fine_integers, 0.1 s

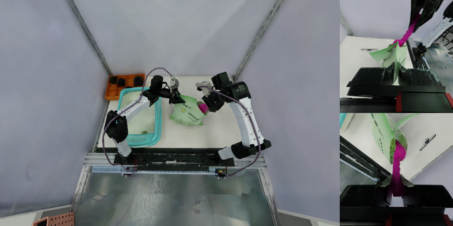R 235 -218 318, 36 22 -91, 71 -69 11, 20. L 312 -66 280, -12 -98 -13, -98 10 16, 10. Camera -162 -7 970, 49 3 -87, 2 -100 -3
23467,-21768,31831,-27615,-12022,-6585,2021,31177,-6560,27992,12978,-12476,9466,1038

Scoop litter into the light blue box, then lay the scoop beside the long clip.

25101,-20499,29969,-27137,-9532,-4905,0,31653,-6975,27805,13073,-12688,9813,40
